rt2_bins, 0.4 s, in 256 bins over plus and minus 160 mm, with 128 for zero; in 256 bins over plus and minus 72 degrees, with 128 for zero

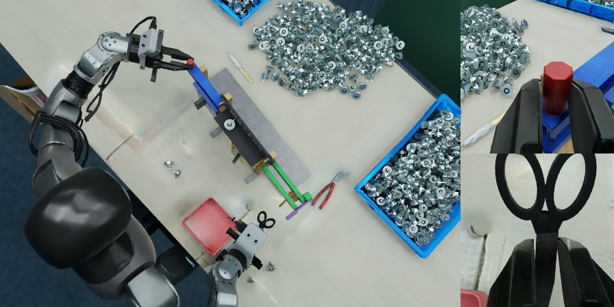R 222 -208 77, 72 4 -69, 12 -99 6, 11. L 369 180 203, 60 -77 -20, -79 -61 -1, 13. Camera 201 -133 1013, 11 12 -99, 72 -69 0

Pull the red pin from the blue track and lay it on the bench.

0 111 119 117 121 154 139 255 128 128 128 128 128 128 255
